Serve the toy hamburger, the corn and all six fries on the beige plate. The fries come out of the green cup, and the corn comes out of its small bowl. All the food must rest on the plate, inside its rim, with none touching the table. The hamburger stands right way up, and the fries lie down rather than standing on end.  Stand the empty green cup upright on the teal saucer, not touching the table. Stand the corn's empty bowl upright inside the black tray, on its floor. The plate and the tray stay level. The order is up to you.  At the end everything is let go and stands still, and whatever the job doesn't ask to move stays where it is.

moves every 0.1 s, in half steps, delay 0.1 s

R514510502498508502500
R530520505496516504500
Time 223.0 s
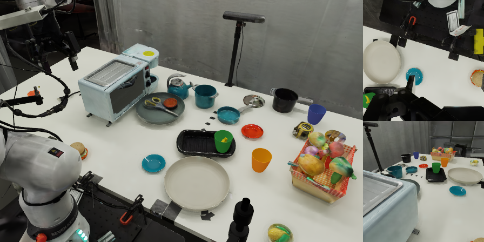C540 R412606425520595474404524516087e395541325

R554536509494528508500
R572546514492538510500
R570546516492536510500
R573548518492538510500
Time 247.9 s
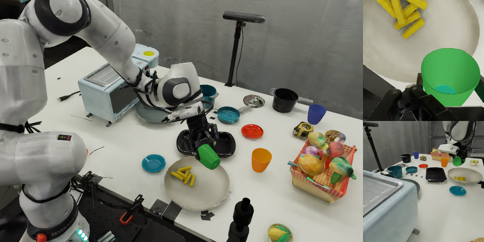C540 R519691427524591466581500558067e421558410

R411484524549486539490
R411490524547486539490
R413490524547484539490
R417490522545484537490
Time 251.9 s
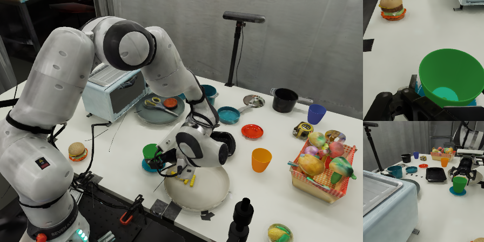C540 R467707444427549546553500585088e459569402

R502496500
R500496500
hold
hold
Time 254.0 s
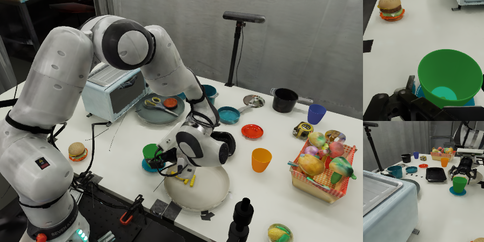C540 R468706444428550547555500584087e459567401

R573440446498496500500
R578440440496494498500
R567454448496492498500
R563468446494490494474
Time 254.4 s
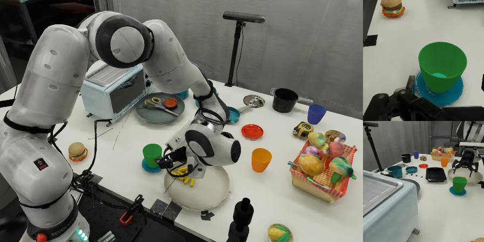C540 R480698436430554547555498583087e459564396

R563482444492486490474
R570488438488484486476
R553494453490488490486
R559496450490488488500
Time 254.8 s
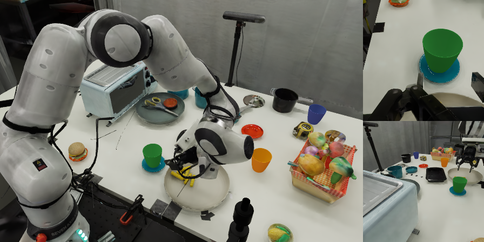C540 R489696429432560542552498586061e459562393

R565498444488486486500
R576500436486484482500
R561498448490488486500
R565498446490488484500
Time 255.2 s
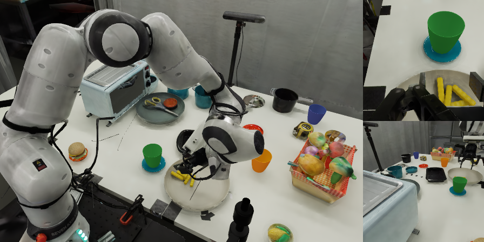C540 R498696422436567537548498588061e460561392

R566500442490486484500
R576500434487484480500
R561498446490486486500
R563498444492486484500
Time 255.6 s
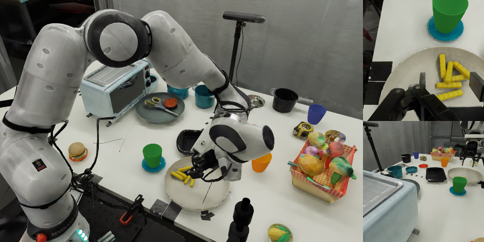C540 R507695415441575531545499589061e460561391

R566500440490484484500
R576500432489482480500
R561500446492484486500
R565500444492484484500
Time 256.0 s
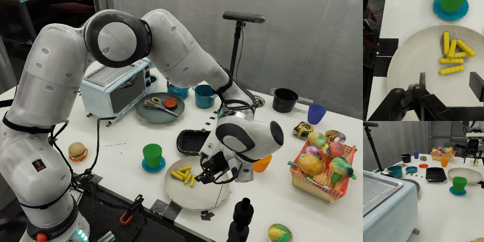C540 R515695409447580527543499590061e461561390

R568502440490482484500
R578502432489480480500
R563502444492482486500
R564504442492482486500
